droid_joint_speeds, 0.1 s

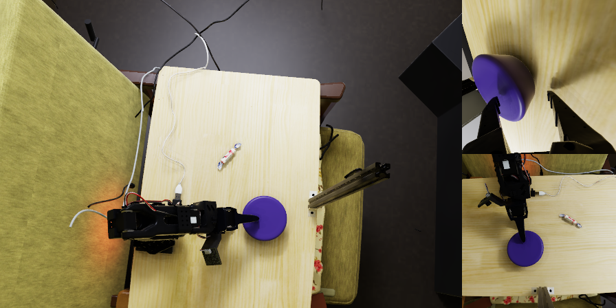R joints -12 -47 88 16 0, 30 -159 24, 8 -54 -84, -14 83 -55, 52. Camera -33 -149 1069, 19 2 -98, 9 -100 0

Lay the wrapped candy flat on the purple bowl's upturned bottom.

[0.07, -0.16, -0.49, 0.91, 0.00, 0.53]
